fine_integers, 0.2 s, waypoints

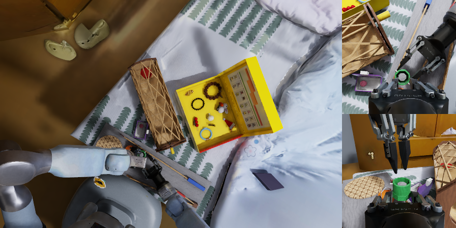R 385 17 100, 39 86 -34, 91 -41 0, 40. L 385 24 161, 5 -17 -98, -94 -35 1, 26. Camera 570 -40 1460, 5 3 -100, 49 -87 0
38531,1691,9959,-18123,-11685,-12736,4033,38500,2390,16138,24828,-17297,2128,2581

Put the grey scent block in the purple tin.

38523,1696,9941,-18126,-11682,-12739,0,38613,2586,16221,24882,-17378,2113,2342
